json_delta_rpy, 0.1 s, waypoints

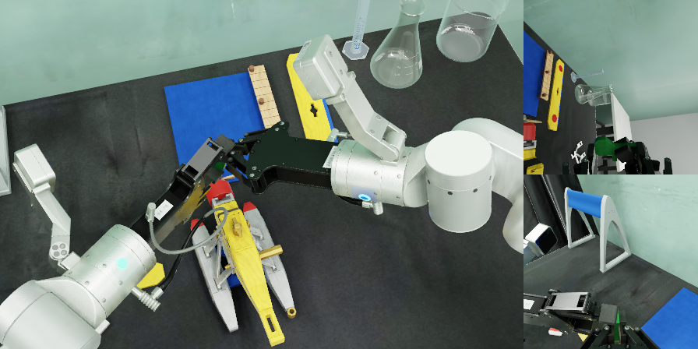R 495 10 228, 55 78 -30, 79 -60 -12, 6. L 488 24 220, 67 -73 -15, -4 -24 97, 50. Camera 98 64 821, 51 -12 -85, -23 -97 0

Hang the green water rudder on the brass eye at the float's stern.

{"right": {"position": {"x": -0.7, "y": 0.6, "z": -0.1}, "rotation": {"roll": -0.1, "pitch": 0.0, "yaw": 0.7}, "grip": 0.00}, "left": {"rotation": {"roll": 0.0, "pitch": 0.1, "yaw": 0.0}, "grip": 0.89}}
